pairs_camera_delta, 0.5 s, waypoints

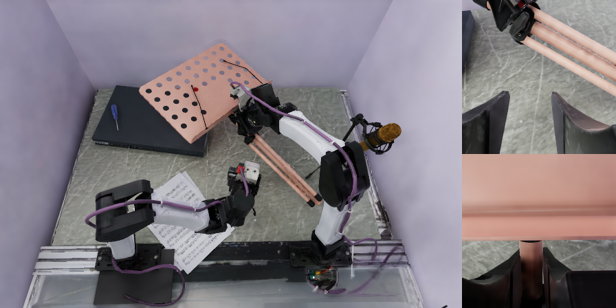R 37 -87 991, -55 -1 84, 69 -57 44, 19. L 48 51 892, 23 -78 59, 97 22 -8, 44. Camera 959, 2 -51 -86

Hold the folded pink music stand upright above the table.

R: position x=-1 y=-20 z=-19 rotation rx=+4.3 ry=-2.3 rz=+2.3 grip=-19 | L: grip=+1
